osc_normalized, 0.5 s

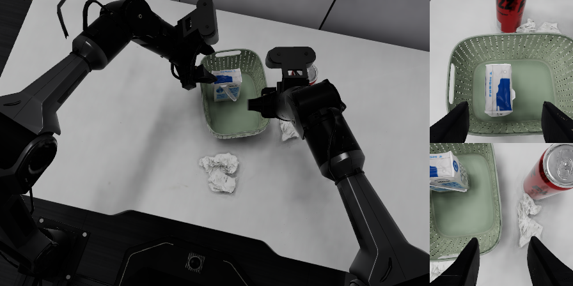R 393 -88 195, 38 13 -92, 29 -96 -2, 35. L 438 69 184, 19 -57 -80, -94 -35 3, 59. Camera 109 -31 847, 25 7 -97, 26 -96 0

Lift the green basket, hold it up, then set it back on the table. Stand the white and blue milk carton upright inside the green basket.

[0.006, 0.003, -0.005, 0.000, 0.000, 0.000, 0.28, 0.002, -0.002, -0.002, 0.000, 0.000, 0.000, -0.21]
